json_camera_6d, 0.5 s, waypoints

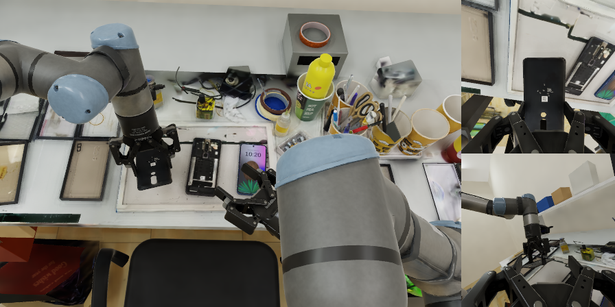R -2 46 732, -78 -56 28, 58 -45 68, 88. L -174 34 845, 9 76 65, 97 -22 12, 75. Camera 856, 4 -50 -87
{"right": {"position": [-0.002, 0.046, 0.732], "rotation": [0.253, -0.690, -0.678, 0.578, -0.454, 0.678], "gripper": 0.088}, "left": {"position": [-0.174, 0.034, 0.845], "rotation": [-0.232, -0.616, 0.752, 0.968, -0.219, 0.120], "gripper": 0.075}}

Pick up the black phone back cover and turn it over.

{"right": {"position": [-0.036, 0.021, 0.745], "rotation": [0.253, -0.691, -0.678, 0.577, -0.454, 0.678], "gripper": 0.088}, "left": {"position": [-0.160, -0.029, 0.805], "rotation": [-0.397, 0.045, 0.917, 0.803, -0.466, 0.371], "gripper": 0.034}}
